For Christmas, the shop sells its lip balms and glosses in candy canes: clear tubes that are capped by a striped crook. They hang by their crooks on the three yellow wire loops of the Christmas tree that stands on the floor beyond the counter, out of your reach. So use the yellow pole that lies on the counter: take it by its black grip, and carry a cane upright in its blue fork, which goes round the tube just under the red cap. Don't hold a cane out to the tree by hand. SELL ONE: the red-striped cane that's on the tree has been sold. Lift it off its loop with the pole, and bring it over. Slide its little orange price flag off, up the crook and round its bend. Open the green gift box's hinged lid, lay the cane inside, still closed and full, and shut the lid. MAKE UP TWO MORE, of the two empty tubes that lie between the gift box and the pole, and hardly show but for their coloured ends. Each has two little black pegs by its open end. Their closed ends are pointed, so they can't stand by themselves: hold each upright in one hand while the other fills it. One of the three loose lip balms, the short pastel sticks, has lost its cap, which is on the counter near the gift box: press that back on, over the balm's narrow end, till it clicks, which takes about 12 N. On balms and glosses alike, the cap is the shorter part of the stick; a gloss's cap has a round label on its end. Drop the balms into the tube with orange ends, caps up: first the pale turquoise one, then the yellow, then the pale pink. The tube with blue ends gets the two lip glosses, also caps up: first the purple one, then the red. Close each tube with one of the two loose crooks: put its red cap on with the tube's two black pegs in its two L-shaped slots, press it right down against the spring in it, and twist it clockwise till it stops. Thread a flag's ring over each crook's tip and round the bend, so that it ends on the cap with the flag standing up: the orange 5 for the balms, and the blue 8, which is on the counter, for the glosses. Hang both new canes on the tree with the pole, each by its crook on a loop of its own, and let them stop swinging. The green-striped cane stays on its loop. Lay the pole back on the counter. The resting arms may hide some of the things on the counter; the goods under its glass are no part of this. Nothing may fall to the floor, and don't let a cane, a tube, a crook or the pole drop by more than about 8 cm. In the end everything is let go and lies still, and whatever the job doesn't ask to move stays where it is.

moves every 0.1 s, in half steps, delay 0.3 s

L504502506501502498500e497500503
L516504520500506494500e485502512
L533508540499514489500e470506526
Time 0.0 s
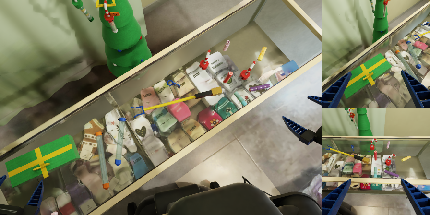C575 R600668291451558565580501560102e629633181 L401673239510559580599501487102e429666143

L548512558498522487500e459506541
L562514567497526484500e449506553
L575516571493530483500e446502562
L584520570489534482500e441496571
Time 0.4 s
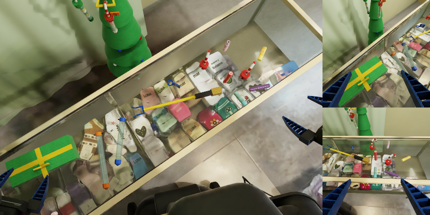C575 R600668291451558565580501560102e629633181 L407674246521558578597494478102e424667148

L589522563484534484500e441488577
L586524552480532489500e445480579
L579524541477532494500e449472578
L570528530475528498500e453466577
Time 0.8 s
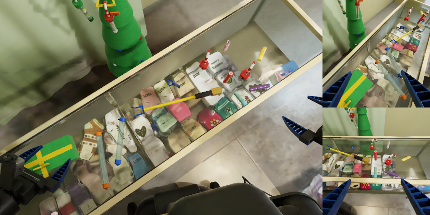C575 R600668291451558565580501560102e629633181 L424679260546560566588479458102e413665161

L557530519474522502500e460462569
L541530509473518506500e467458561
L527528502476514509500e474458554
L513526498478510510500e480460542
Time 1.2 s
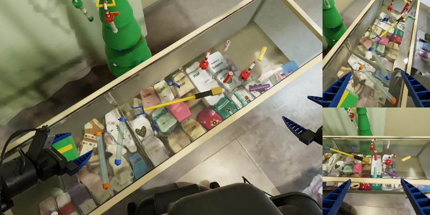C575 R600668291451558565580501560102e629633181 L438685267558569544578468446102e404659176

L505522497482506509500e485466533
L499514497487504508500e490474524
L499508497492502506500e493484515
Le498492506
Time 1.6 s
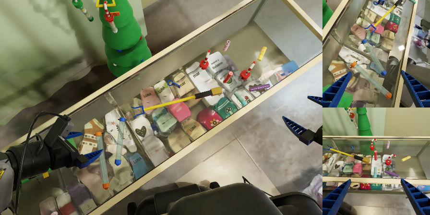C575 R600668291451558565580501560102e629633181 L442690267556578528576465446102e399652185

hold
hold
hold
hold
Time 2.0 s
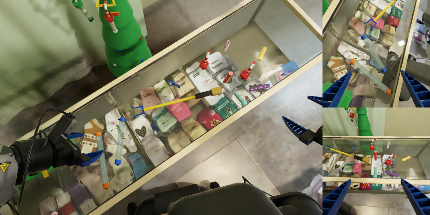C575 R600668291451558565580501560102e629633181 L442691267555580524576464446102e398650187

L502502501e499500502
L507504504498498499500e499502508
L516510509494496500500e501502517
L525514513491496501500e499502527
L534518513489496501500e501504534
L541522516489496503500e501502540
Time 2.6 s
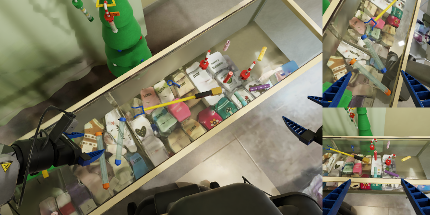C575 R600668291451558565580501560102e629633181 L443692268554581524578463449102e398650189

L544526519488496504500e503500547
L547526518487494506500e504498552
L549528516487492508500e507494555
L547528516488494511500e508488559
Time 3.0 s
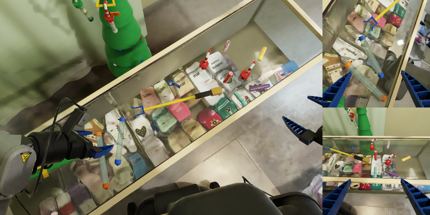C575 R600668291451558565580501560102e629633181 L450697271551584519581460456102e398649197

L544528514487494515500e509482562
L538528513488492517500e512478561
L532528513492490518500e513476557
L524528510493490521500e514472553
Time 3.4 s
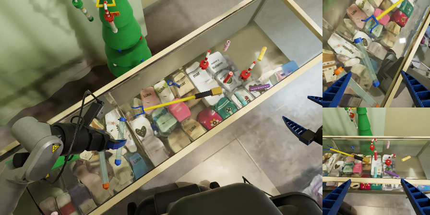C575 R600668291451558565580501560102e629633181 L459703274543589513587463467102e400647208

L518526510495490522500e517468552
L510522509499490521500e516464547
L499520508501490522500e516462541
L492516510501490522500e517464537
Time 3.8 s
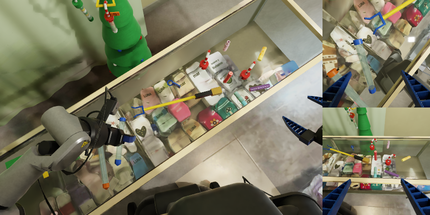C575 R600668291451558565580501560102e629633181 L464709277528595511594475479102e403641220

L490512511502490520500e518466533
L486510510504490518500e516468528
L484508510505492516500e514470521
L487504508504494512500e511476516
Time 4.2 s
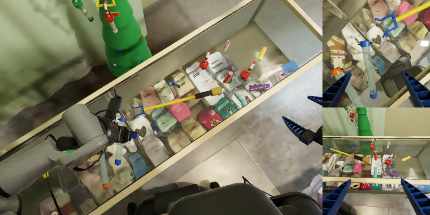C575 R600668291451558565580501560102e629633181 L462713279512598514599489488102e406634227

L490502505503496509500e509482511
L495502503e506490508
Le503496503
hold
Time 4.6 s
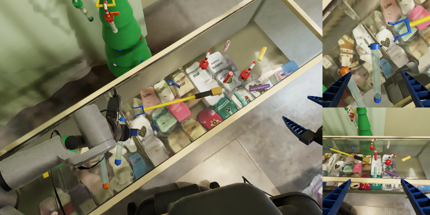C575 R600668291451558565580501560102e629633181 L458714281502598517600499494102e408629231

hold
hold
hold
R499502502e501502503
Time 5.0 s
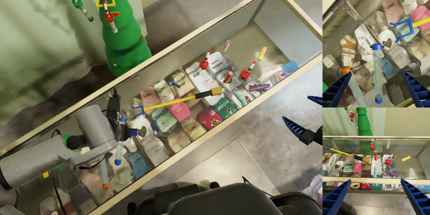C575 R600669291451558565580501560102e630634182 L459714281501598518600500494102e408628231

R496508507501494503500e506512513
R491518516502488507500e514524528
R483526526503484509500e520532542
R475534532503480509500e522538554
R467542535503476509500e522542566
R462548540504470508500e522544581
R455554542504466506500e518542592
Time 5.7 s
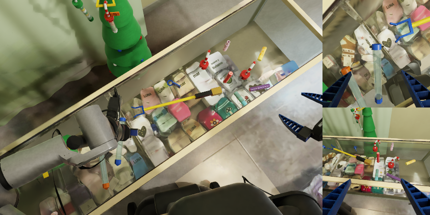C575 R597674296441554560573503568102e632639189 L459714281501598517600500494102e409628231

R450558542503464503500e513534599
R449560540504462499500e510524604
R456558538506460496500e505514607
R465556535505462491500e499504605
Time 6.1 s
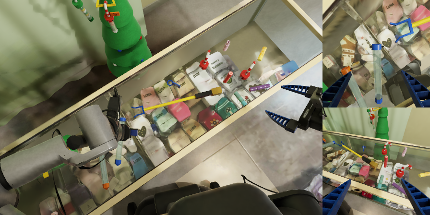C575 R589685304426550546554503584102e636647206 L459714281501598517600500494102e409628231

R478550535507464485500e495494599
R491542533508466482500e490484594
R508532534511468480500e489476585
R521524532511472480500e488470574
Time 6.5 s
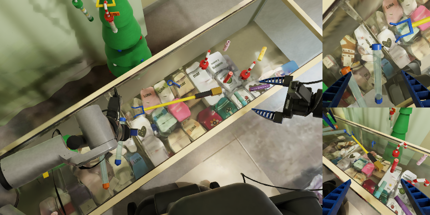C575 R582697311420554526528495596102e636648227 L459714281501598517600500494102e409628231

R534514532509478478500e487466563
R541506528509482480500e487466551
R542498526510484482500e489468541
R539496521508490484500e492472529
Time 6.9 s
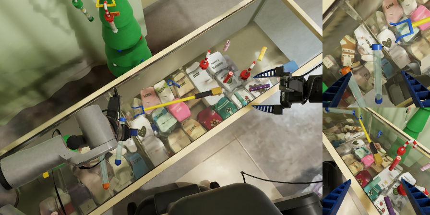C575 R586703317424564514506485599102e634643242 L459714281501598517600500494102e409628231

R530494516506494489500e494478519
R518496508504496493500e496488511
R508498503e498496506
hold
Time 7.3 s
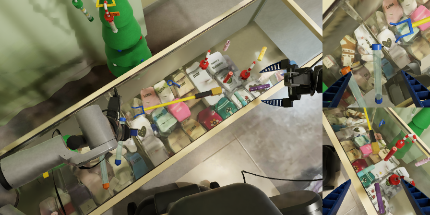C575 R593702321431571512496479598102e633638249 L459714281501598517600500494102e409628231

hold
hold
hold
R498506499497498497500e496502507
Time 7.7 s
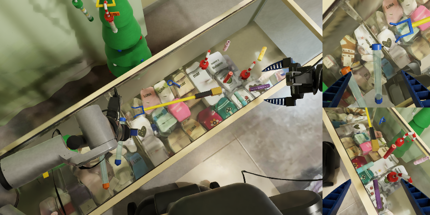C575 R594702321432572512495478597102e632637250 L459714281501598518600500494102e409628231

R491522495490496491500e491502516
R484540491485494480500e485500527
R483554488483490469500e480498534
R485554493483488461500e474494542
R493548502487488456500e470490547
R504538512495488452500e468484546
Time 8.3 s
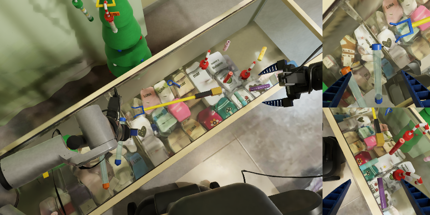C575 R594710319443582502489490599102e629636255 L459714281501598518600500494102e409628231

R513524523500490449500e469480542
R518508533505492453500e468478538
R519496538509492461500e473476531
R518490533510494470500e480480523
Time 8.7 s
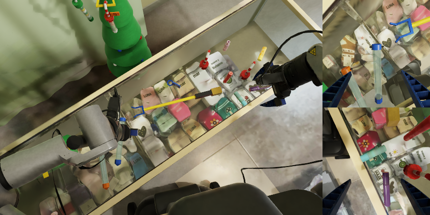C575 R596719321477597495482501598102e624634263 L459714281501598518600500494102e409628231

R510492522508496482500e487486513
R499496508503498492500e494494506
hold
hold
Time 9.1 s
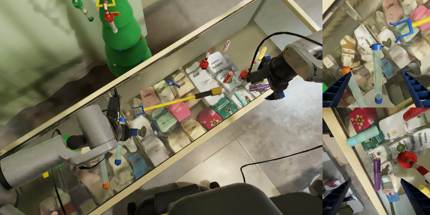C575 R600718328499600500478500598102e620630268 L459714281501598517600500494102e409628231

hold
hold
hold
hold
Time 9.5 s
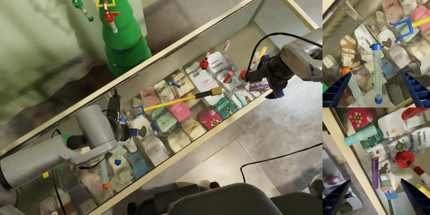C575 R600718328500600500478500598102e619630268 L459714281501598517600500494102e409628231

R500502500500500500460 L500502500500498500460
R500504500500500500460 L500506500500498500460
R500506500500500500460 L500508500500500500460
R500506500500500500474 L500508500500500500478
R501506498500500500486 L500508500500500500491
R500506500e499488502 L500508500
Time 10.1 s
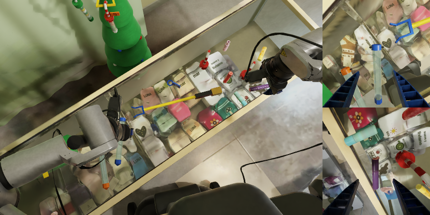C575 R600718328501600500478500597057e619630269 L459715281501598518600500494056e409629232

R500506500e497486503 L499508497
R504502501 L499508497
R502504501 L501508498
R500504500 L500508500
